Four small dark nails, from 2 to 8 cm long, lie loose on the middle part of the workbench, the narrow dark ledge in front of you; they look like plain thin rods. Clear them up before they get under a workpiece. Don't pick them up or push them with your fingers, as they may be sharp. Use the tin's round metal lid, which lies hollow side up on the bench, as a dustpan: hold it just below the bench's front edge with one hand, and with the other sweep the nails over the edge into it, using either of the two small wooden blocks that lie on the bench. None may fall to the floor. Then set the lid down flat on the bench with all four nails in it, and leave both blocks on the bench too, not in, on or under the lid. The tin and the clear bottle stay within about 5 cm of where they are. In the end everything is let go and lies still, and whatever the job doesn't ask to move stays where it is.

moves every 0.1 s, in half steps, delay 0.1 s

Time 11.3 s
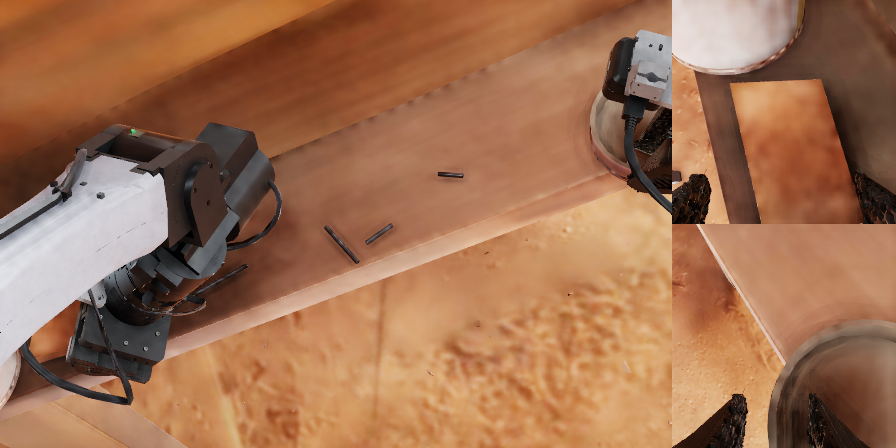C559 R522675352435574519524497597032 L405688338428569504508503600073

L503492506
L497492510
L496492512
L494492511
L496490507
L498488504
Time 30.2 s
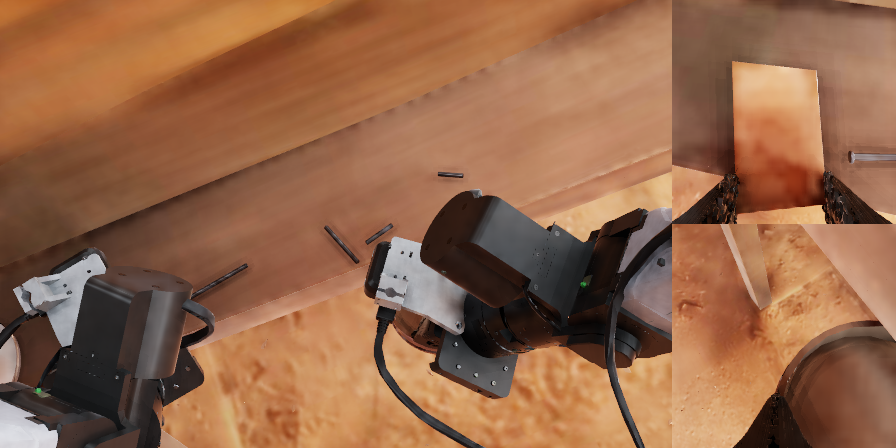C559 R476698329436574519524496597000 L418685332468569565589498546044

L553518508494506490500
L546518504494506490500
L544518503494504490500
L543516505493504492500
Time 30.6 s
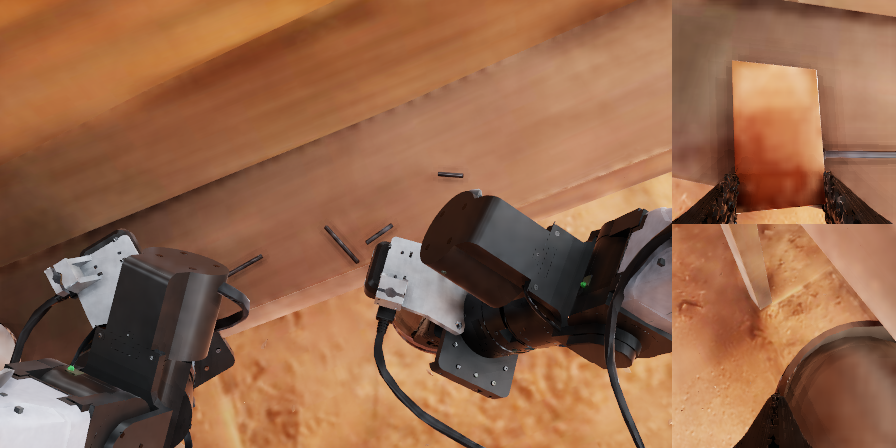C559 R476698329436574519524496597000 L424685335470569566589496545044

L546514507493504492500
L543514505492504493500
L535514503494504494500
L529516502494502494500
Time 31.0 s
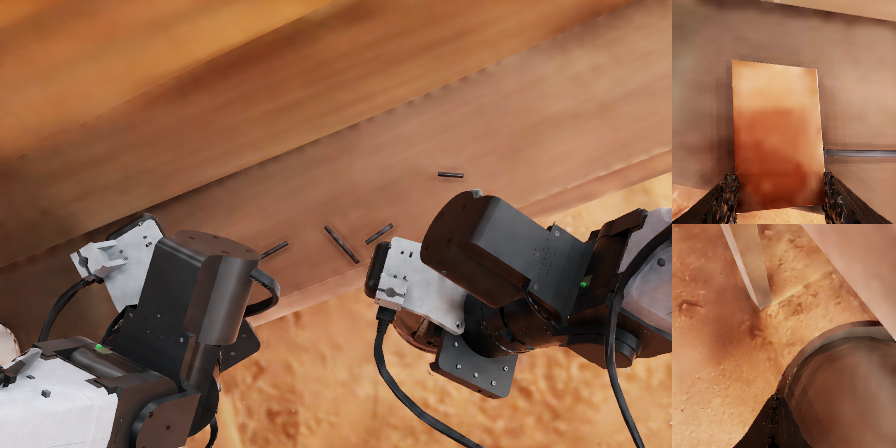C559 R476698329436574519524496597000 L430684337471569566589495544044

L520518497493502496500
L520516497493502496500
L523514499495504497500
L527514501495504497500
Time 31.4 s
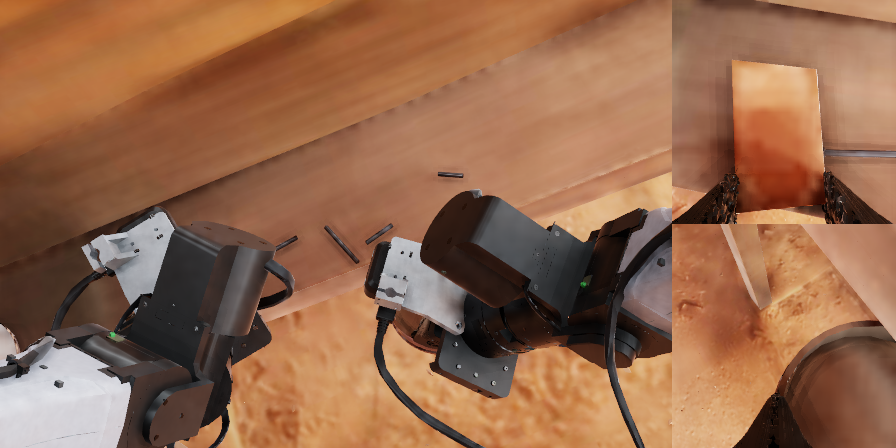C559 R476698329436574519524496597000 L432684338471570566589495545044

L525514500495504497500
L519514499495502497500
L511516497495502497500
L509516496
